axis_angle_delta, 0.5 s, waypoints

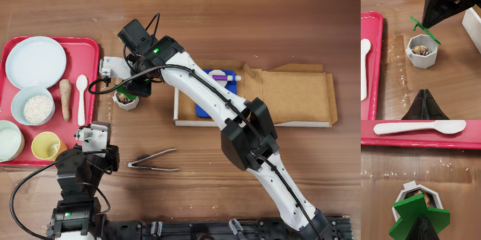R 388 189 101, 2 53 -85, 100 -2 1, 0. L 249 228 124, 85 -18 -50, -21 -98 0, 0. Camera 45 44 905, 29 0 -96, -2 -100 -1

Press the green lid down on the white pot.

right position: -0.2 0.5 0.1; rotation: 0.51 0.42 -0.75 0.5
left position: 0.1 0.0 0.2; rotation: 0.05 -0.98 -0.20 0.2
